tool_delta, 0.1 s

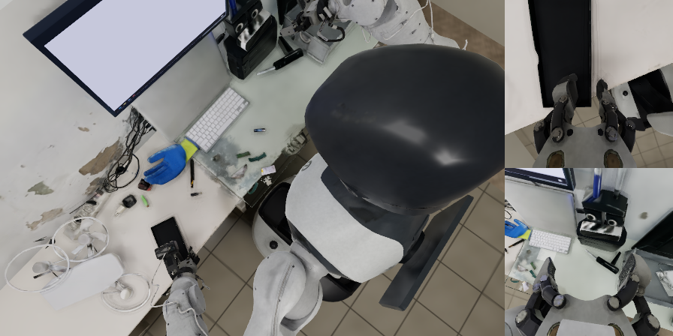R 110 637 613, -74 58 34, 43 2 90, 120. L -249 963 -113, -24 84 48, 89 0 45, 32. Camera 983, 0 98 22, 100 0 0

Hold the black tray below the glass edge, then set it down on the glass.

L500501502500500500499
